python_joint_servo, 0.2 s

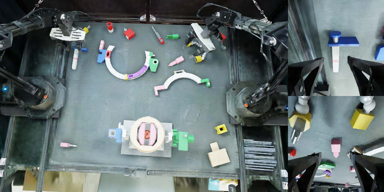R joints -61 12 29 39 56 64, 237 -196 57, -27 43 -86, -86 -52 0, 50. L joints 64 0 39 -3 57 -20, 227 345 56, -12 0 -99, -8 -100 1, 45. Camera -254 -10 1008, 27 1 -96, 4 -100 0
right.servo_j([-1.067, 0.215, 0.510, 0.678, 0.977, 1.124])
right.gripper.move(0.050)
left.servo_j([1.124, -0.004, 0.675, -0.051, 1.004, -0.348])
left.gripper.move(0.045)

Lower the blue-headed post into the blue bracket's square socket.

left.servo_j([1.125, 0.011, 0.692, -0.052, 0.971, -0.343])
left.gripper.move(0.046)
